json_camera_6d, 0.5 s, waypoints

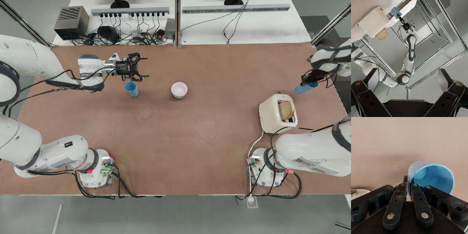R 860 -220 918, 9 35 93, 100 -3 -8, 4. L -151 -279 768, 100 -2 0, -2 -95 -30, 84. Camera 932, -1 -35 -94
{"right": {"position": [0.860, -0.220, 0.918], "rotation": [0.000, -0.935, 0.354, 0.996, -0.031, -0.082], "gripper": 0.004}, "left": {"position": [-0.151, -0.279, 0.768], "rotation": [-0.001, -0.300, 0.954, -0.018, -0.954, -0.300], "gripper": 0.084}}

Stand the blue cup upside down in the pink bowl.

{"right": {"position": [0.722, -0.262, 0.809], "rotation": [-0.018, -0.937, 0.349, 0.968, 0.071, 0.241], "gripper": 0.000}, "left": {"position": [-0.151, -0.278, 0.768], "rotation": [-0.001, -0.300, 0.954, -0.018, -0.954, -0.300], "gripper": 0.085}}
